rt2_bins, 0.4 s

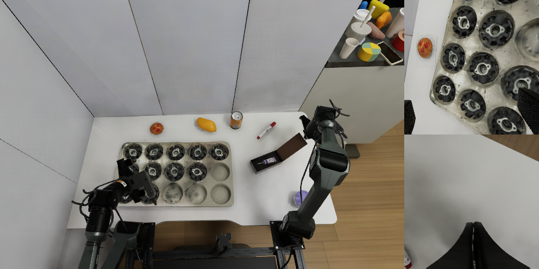R 401 -465 140, 9 -10 -99, -92 -38 -5, 0. L 189 278 267, 62 -14 -77, -76 -34 -56, 93. Camera -111 17 1082, 50 2 -87, -1 -100 -3

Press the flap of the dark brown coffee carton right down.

0 125 134 123 128 129 128 255 128 128 128 128 128 128 18
